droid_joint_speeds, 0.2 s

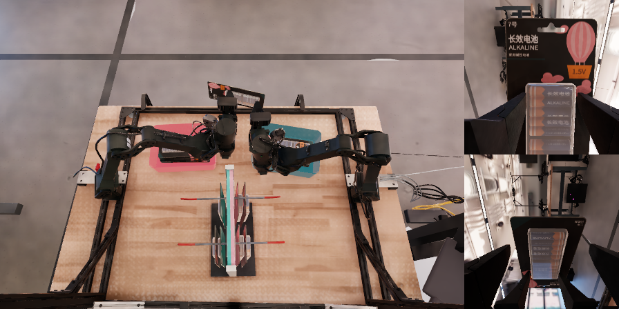R joints -6 108 62 41 79 94, 213 -68 239, 100 8 -2, -1 -1 -100, 79. L joints 13 121 79 39 -75 -92, 268 21 240, 100 -4 -1, 1 0 100, 50. Camera -312 -7 1026, 42 2 -91, 1 -100 -1

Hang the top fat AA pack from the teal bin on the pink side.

[0.00, -0.17, -0.24, 0.01, -0.23, -0.27, 0.00, -0.06, 0.01, -0.12, 0.48, -0.33, 0.59, 0.89]
